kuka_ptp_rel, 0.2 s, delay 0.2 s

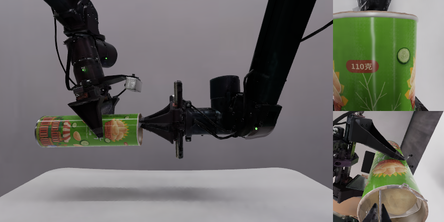R joints 25 138 72 63 -65 68, 407 45 155, 2 100 -2, 30 -2 -95, 5. L joints -18 124 107 -66 14 73, 409 125 143, -3 -27 -96, -100 3 2, 68. Camera -35 -12 197, 100 1 -4, 1 -100 -1

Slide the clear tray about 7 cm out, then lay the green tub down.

R: PTP_REL {A1 -1.15, A2 -0.54, A3 -1.29, A4 0.66, A5 -1.12, A6 -0.13}
R: GRIP(0.0)
L: PTP_REL {A1 -0.03, A2 0.14, A3 0.13, A4 -0.12, A5 -0.17, A6 0.04}
L: GRIP(57.1)
